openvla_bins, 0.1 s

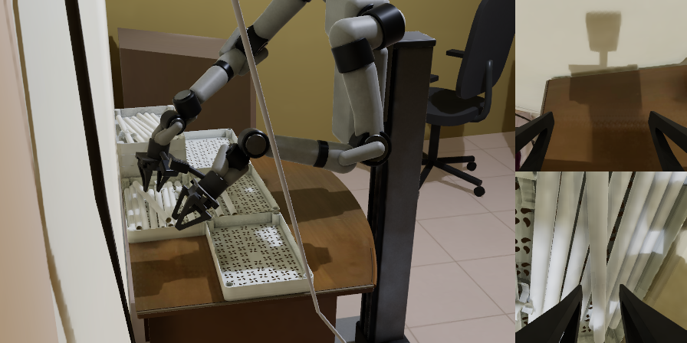R -287 44 1846, -20 93 30, -86 -2 -52, 34. L -179 109 1539, -70 71 -1, -20 -19 96, 89. Base. Camera 834, 0 -92 -39

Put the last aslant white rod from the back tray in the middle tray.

128 134 130 128 128 127 100 128 128 128 128 128 128 252 128 128 128
